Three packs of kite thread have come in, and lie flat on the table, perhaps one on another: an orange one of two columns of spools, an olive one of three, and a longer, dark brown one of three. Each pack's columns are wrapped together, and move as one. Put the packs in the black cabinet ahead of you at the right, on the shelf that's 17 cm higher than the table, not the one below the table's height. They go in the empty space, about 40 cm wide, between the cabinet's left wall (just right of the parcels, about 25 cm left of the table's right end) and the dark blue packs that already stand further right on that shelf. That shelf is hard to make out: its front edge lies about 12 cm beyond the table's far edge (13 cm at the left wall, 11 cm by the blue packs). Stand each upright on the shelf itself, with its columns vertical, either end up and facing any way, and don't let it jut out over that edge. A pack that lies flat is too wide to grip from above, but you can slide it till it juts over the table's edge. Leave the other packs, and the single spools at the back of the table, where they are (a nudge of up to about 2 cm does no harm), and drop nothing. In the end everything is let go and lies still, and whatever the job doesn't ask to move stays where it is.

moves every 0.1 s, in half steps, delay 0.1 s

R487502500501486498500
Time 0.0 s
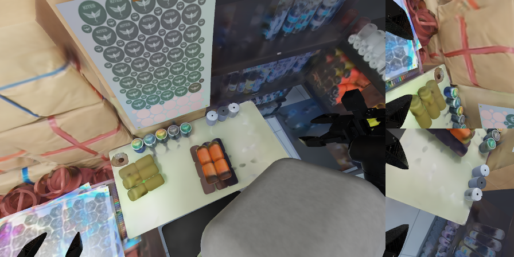C565 R606663330459584536568503573093e632638236 L403658248498556583600502502092e477643159

R471506500501474498500
R445512500500448496491
R425516500499428493491e551460542
R416520500499420493486e563446563
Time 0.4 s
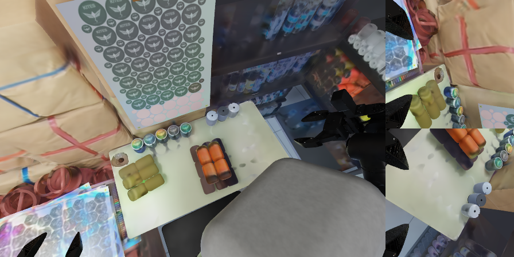C565 R595664330451585520539500592087e636635242 L403658248498556583600502502092e477643159

R419522497500418491490
R416524500500416491487
R411522502500416491491e536430624
R408522503503416490492e529412640
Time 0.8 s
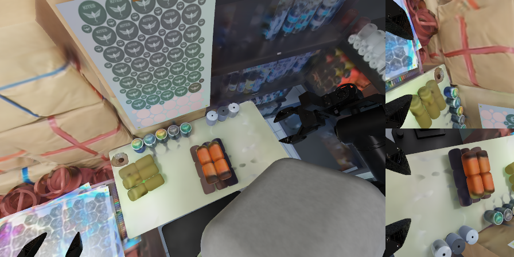C565 R580668330452587495487499599074e643626257 L403658248498556583600502502092e477643159

R411524502506416487500
R406524502508416488500
R402522506511416487500
R391520510514416489500e386532614
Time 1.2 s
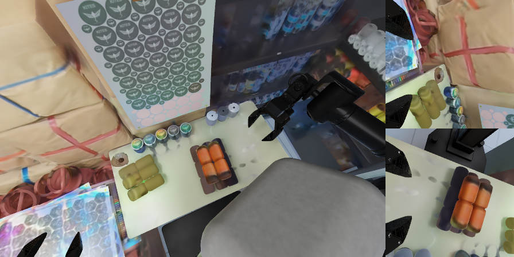C565 R560674330473592472427499568069e636617286 L403658248498556583600502502092e477643159

R378518508515416492500e371530603
R381518512519416493500
R373520510520416496500
R373522510521422497500
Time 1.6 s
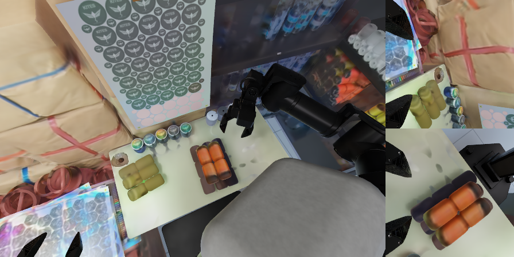C565 R538678330492596473402498521069e614622302 L403658248498556583600502502092e477643159

R378522510524424496500
R408516507517444497500
R436510505512462499500e426464529
R472506509507482499500e468470520
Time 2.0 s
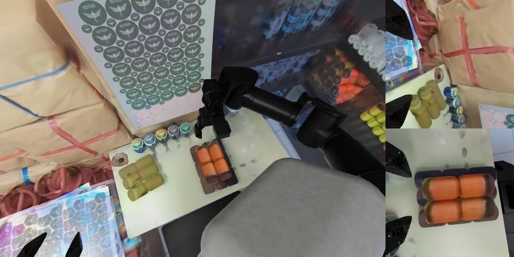C565 R517682331503599484403499474069e590620312 L403658248498556583600502502092e477643159

R493500505504494497500
hold
hold
hold
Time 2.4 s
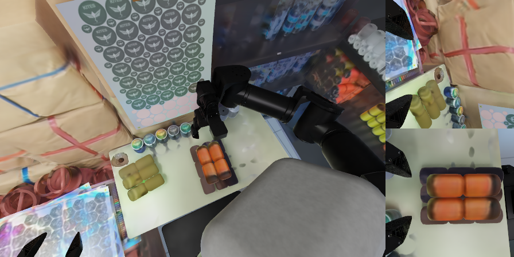C565 R515683332504599487405500469069e587617314 L403658248498556583600502502092e477643159

hold
R499518497
R500538496
R503564488
R504578487e498502499
R507562481e505496503
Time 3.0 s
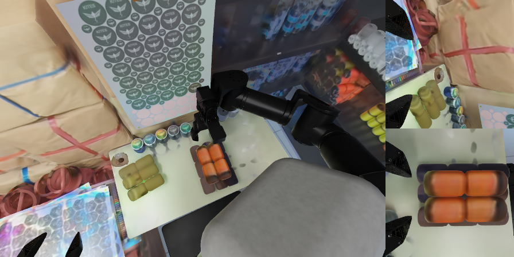C565 R514694330503599486405499469069e587619313 L403658248498556583600502502092e477643159

R514536485
R511514472
R514508456
R521504441
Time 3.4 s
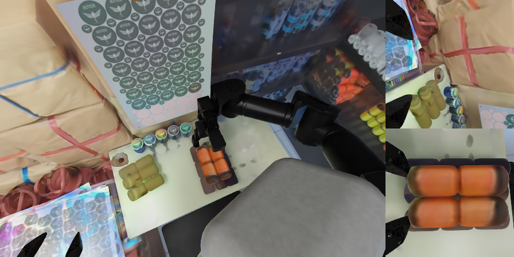C565 R516698326504599487405500470069e589619312 L403658248498556583600502502092e477643159

R524502432e549500495
R523502429e546494496
R523500433
R517500446
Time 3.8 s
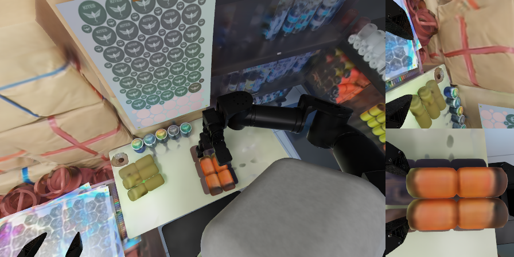C565 R521698313504599487405500470069e598620311 L403658248498556583600502502092e477643159

R514502458
R509502477
R505502489e505492504
Re502492505
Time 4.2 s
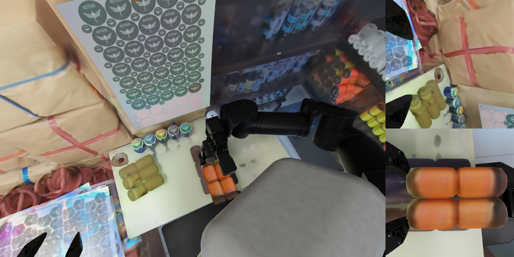C565 R522698308504599487405500470069e601621309 L403658248498556583600502502092e477643159

hold
hold
hold
R496490509
R492480521
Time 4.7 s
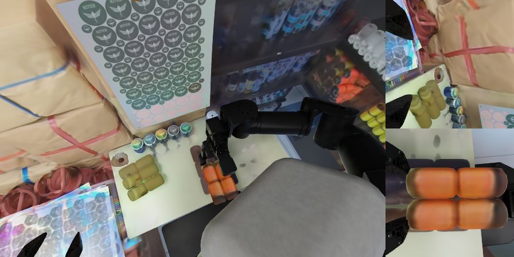C565 R523698308505599487405500469069e602619310 L403658248498556583600502502092e477643159

R493440523
R497406516500500504500
R527414500501504525500e589444500
R561442485500510542500e654438465
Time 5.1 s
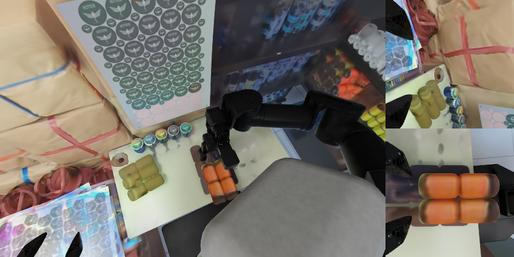C565 R522686310500599486405496470069e606614310 L403658248498556583600502502092e477643159

R603476469497514552500
R606494460497516558500
R584502469498510532500
R571502472497508530505
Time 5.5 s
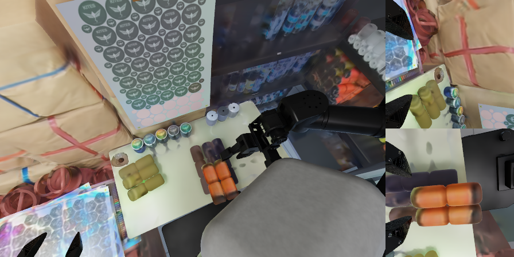C565 R539680305464592486410462479069e639598296 L403658248498556583600502502092e477643159

R549496477497506530505
R579508478495510529500
R557498474496508531500
R575510469496512531500
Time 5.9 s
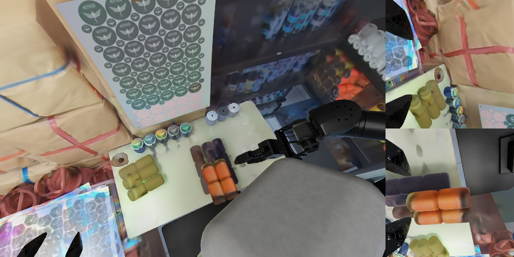C565 R551680300440579488422439484073e652581282 L403658248498556583600502502092e477643159

R551504471497508530500
R571512463493510532500
R549502477497508530500
R547526454494512535500
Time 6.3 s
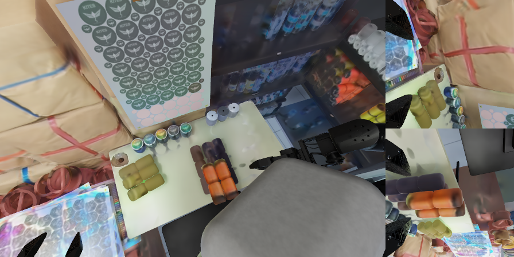C565 R560679295423563490438422489073e655574276 L403658248498556583600502502092e477643159

R521524441495516557500
R504554404489516561500
R472564400489516561500
R448564404489512555500
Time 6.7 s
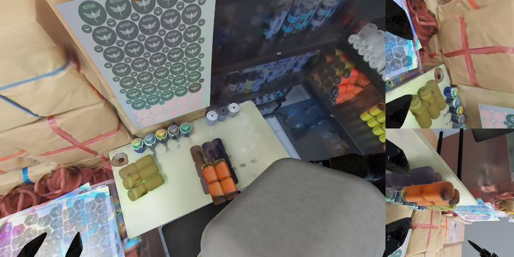C565 R559685282402521500479402496073e652589278 L403658248498556583600502502092e477643159

R442566417492510545500
R447548453495504524500
R458534478497500507500e477560483
R481514502e495522487
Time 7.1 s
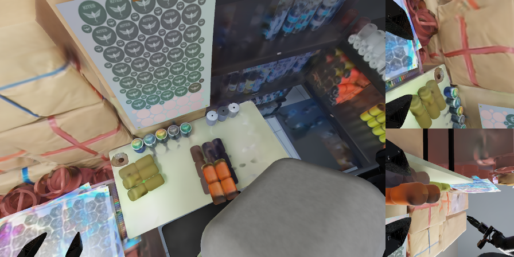C565 R550694272400501504499400500073e645613279 L403658248498556583600502502092e477643159

R493504501
hold
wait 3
R478500500
R457500502
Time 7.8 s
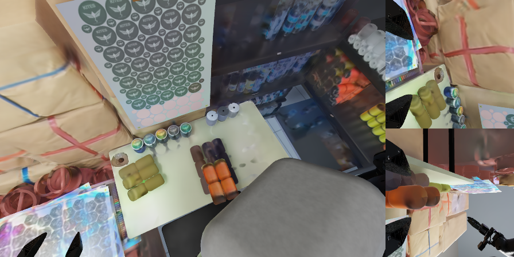C565 R547696272400501504499400500073e644616278 L403658248498556583600502502092e477643159

R424494506
R407494509
R403490509
R412492509
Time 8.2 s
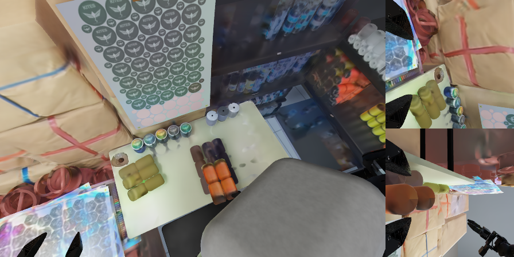C565 R533696272400501504499400500073e641620279 L403658248498556583600502502092e477643159

R435494507
R453494506
R476498504502500501460
R489498504501500503460
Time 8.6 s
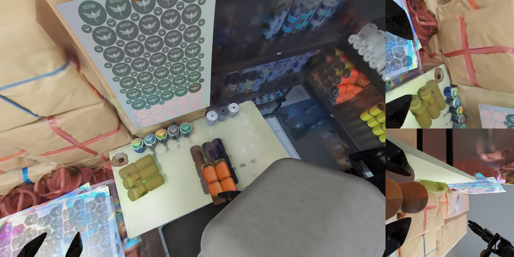C565 R521695273400501504499400500070e637625280 L403658248498556583600502502092e477643159

R499500502500500500460
R499500502500500500460
R499500502500500500460
R499500502500500500460
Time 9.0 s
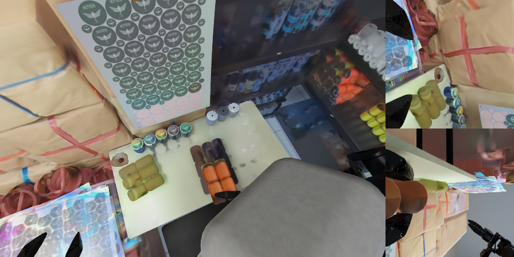C565 R521695273400500504500400500053e636625280 L403658248498556583600502502092e477643159

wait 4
R500478500
R500458500
R504420506498502504490
R507398514496502505490
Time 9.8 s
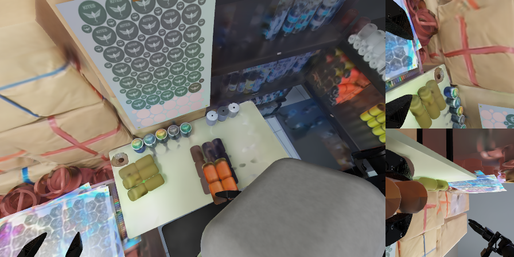C565 R521691273400501504499400501053e639621280 L403658248498556583600502502092e477643159

R529406547483514512490
R548424576472524518490
R565446595464530520490
R571450602460532523490
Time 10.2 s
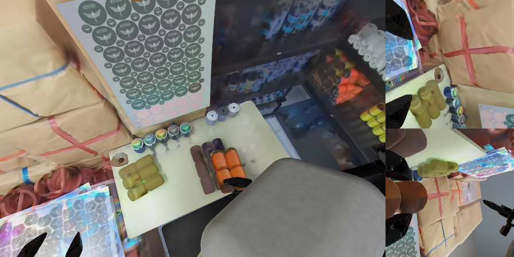C565 R530673287402493520511403521053e646609281 L403658248498556583600502502092e477643159

R574456610461534521490
R575458611461534521490
R569458611461534521490
R566456613461532521490
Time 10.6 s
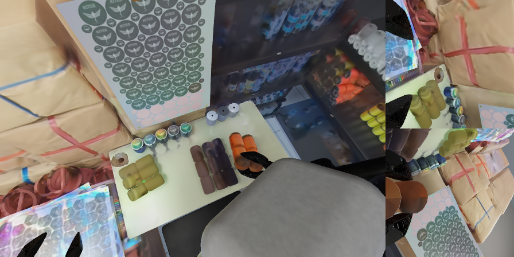C565 R545666309412490547533416544053e649601281 L403658248498556583600502502092e477643159

R552454614463532522490
R544454616466532519490
R526454612466528519490
R516450614466528519490
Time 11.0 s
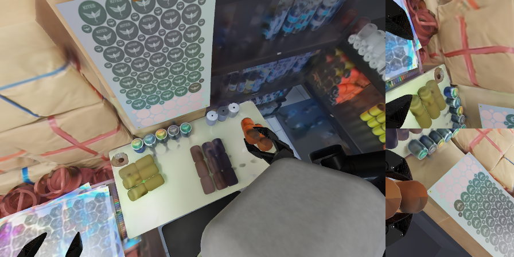C565 R555658333427495568555437555053e651594282 L403658248498556583600502502092e477643159

R499448617466528519490
R488446618468526520490
R473442618471524519490
R465442621473524518490
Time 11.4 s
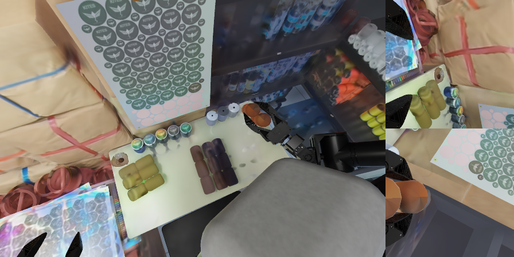C565 R555652354441506580571457556053e651591283 L403658248498556583600502502092e477643159

R453436622475524519490
R449436622473522518490
R447432621475522519490e468546535
R449428626475524519490e453560542
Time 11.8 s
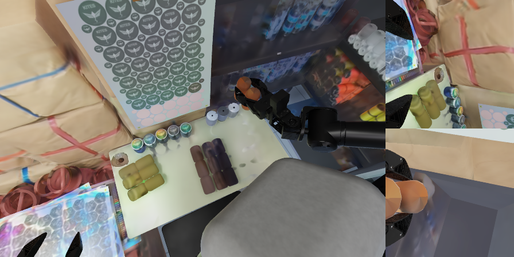C565 R547645378455519587584477549053e646595289 L403658248498556583600502502092e477643159

R455436627473526520490
R458430626477524520490
R468438595486518515490
R479450567492512512490
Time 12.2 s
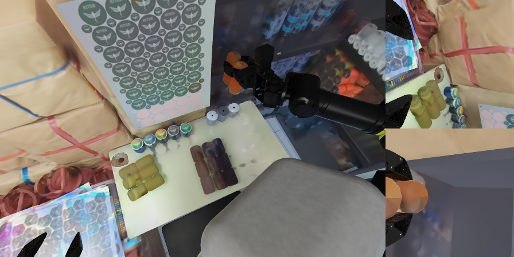C565 R538635403467534588593498536053e634605299 L403658248498556583600502502092e477643159

R491474533496506505490
R498484514
R502490505
R501492503
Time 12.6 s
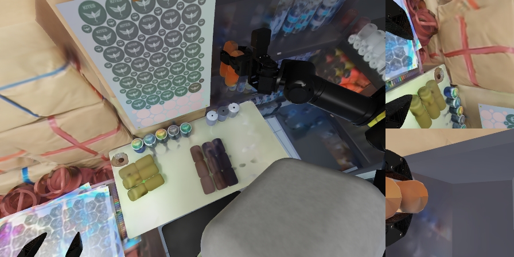C565 R537633407469535588594500533053e629606303 L403658248498556583600502502092e477643159

R501492503
R501492503
R502494501
R500496500
hold
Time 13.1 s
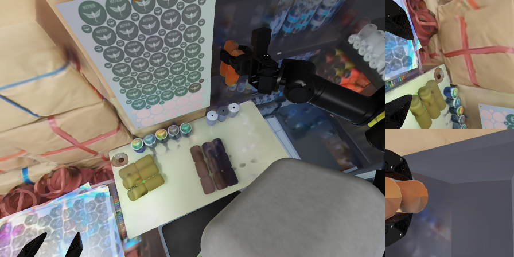C565 R537633407469535588594500533053e629606303 L403658248498556583600502502092e477643159

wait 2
R494500517
R488502534
R476504568
R467506593
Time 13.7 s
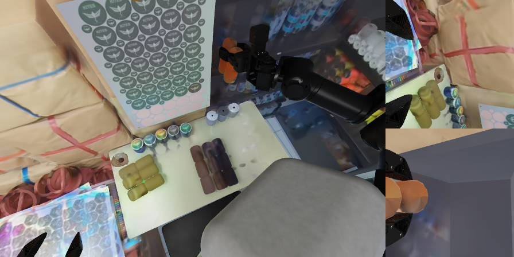C565 R535633413469535588594500533053e625607305 L403658248498556583600502502092e477643159

R464504609
R462504613e395512543
R466506603e393504538
R469504594
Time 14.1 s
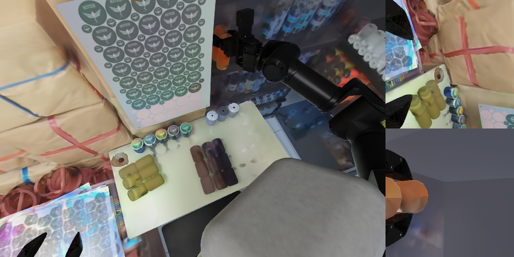C565 R527634433468534588594500534053e608609313 L403658248498556583600502502092e477643159

R480512570
R485520546
R492528521
R497524507
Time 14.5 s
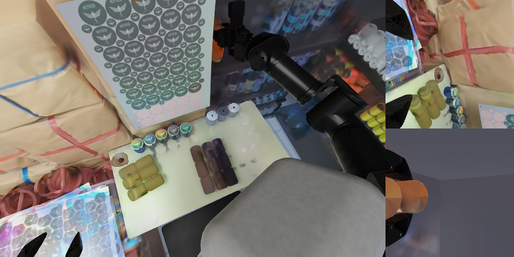C565 R523638446469535588594500533053e593608318 L403658248498556583600502502092e477643159

R499518502
R498520499
R497518496
R497510496
